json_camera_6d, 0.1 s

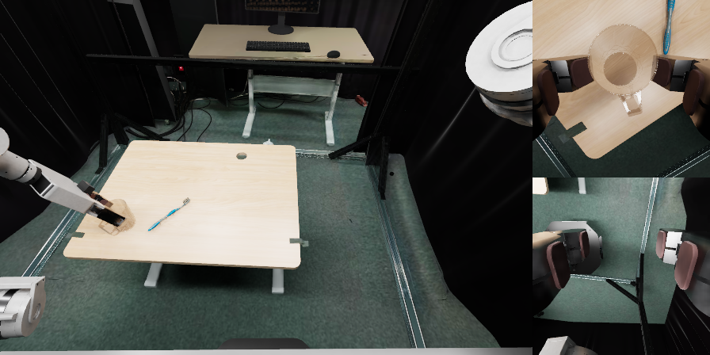R 501 89 389, -3 67 75, 100 3 1, 101. L -510 123 865, 20 44 87, 78 46 -42, 62. Base. Camera 802, 1 -67 -74
{"right": {"position": [0.501, 0.089, 0.389], "rotation": [0.017, -0.746, 0.666, 0.999, 0.031, 0.009], "gripper": 0.101}, "left": {"position": [-0.510, 0.123, 0.865], "rotation": [0.589, -0.768, 0.251, 0.782, 0.464, -0.416], "gripper": 0.062}, "base": [0.000, 0.000, 0.000]}

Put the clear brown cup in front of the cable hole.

{"right": {"position": [0.500, 0.089, 0.389], "rotation": [0.016, -0.747, 0.665, 0.999, 0.031, 0.010], "gripper": 0.101}, "left": {"position": [-0.513, 0.121, 0.865], "rotation": [0.588, -0.768, 0.251, 0.784, 0.466, -0.411], "gripper": 0.042}, "base": [0.000, 0.000, 0.000]}
